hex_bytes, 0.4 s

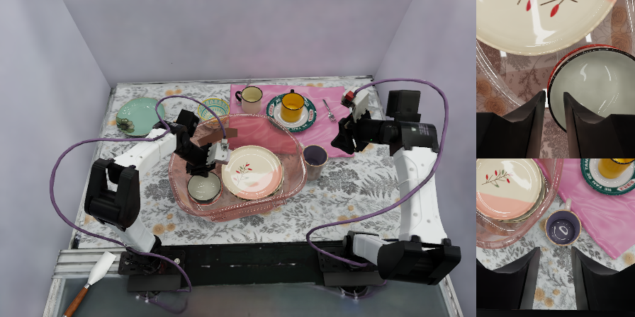R 259 700 482, -59 59 56, 70 1 72, 33. L -124 889 482, 55 83 -3, -8 2 -100, 20. Camera 982, -2 86 51, 100 2 0

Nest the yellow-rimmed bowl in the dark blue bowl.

800800800800800800A0280981F7ED7E77F67F6C56
